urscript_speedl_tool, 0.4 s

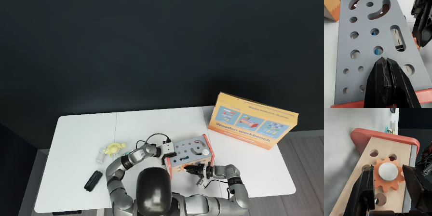R 106 1017 298, -90 38 20, -37 -92 11, 39. L 43 974 362, 80 59 11, 10 4 -99, 2. Camera 1140, -2 83 56, 100 2 0

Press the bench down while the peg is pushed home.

speedl(in_tool([0.009, 0.002, -0.010, 0.00, 0.00, 0.00]), a=5) # right
rq_move(129) # right
speedl(in_tool([0.012, -0.001, -0.004, 0.01, 0.00, -0.01]), a=5) # left
rq_move(248) # left
